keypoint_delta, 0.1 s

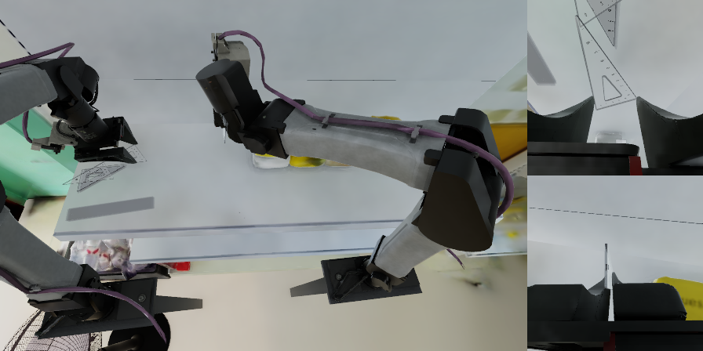R -69 428 409, -28 40 87, 96 10 26, 2. L -322 547 350, 1 100 2, -20 -2 98, 57. Camera 618, 5 88 47, 100 -5 0

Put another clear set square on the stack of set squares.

R490504486495492500485497497 L464510486503501478492498510
